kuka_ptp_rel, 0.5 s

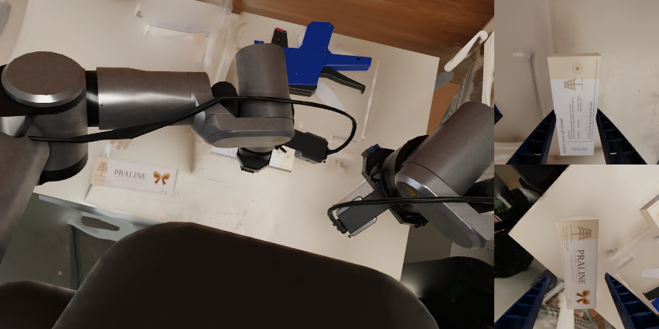R joints -40 -57 48 -115 122 -89 10, 303 -203 114, 0 0 -100, 64 77 0, 74. L joints -65 19 -76 -73 -118 -74 -69, 340 21 31, 0 0 -100, -100 -1 0, 50. Camera 142 -15 915, 18 5 -98, 25 -97 0

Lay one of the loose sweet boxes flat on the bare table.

R: PTP_REL {A1 -3.88, A2 -0.94, A3 8.48, A4 3.93, A5 -0.37, A6 7.22, A7 0.37}
R: GRIP(39.9)
L: PTP_REL {A1 -1.68, A2 -0.28, A3 -4.00, A4 1.31, A5 2.01, A6 3.32, A7 -1.32}
L: GRIP(69.5)
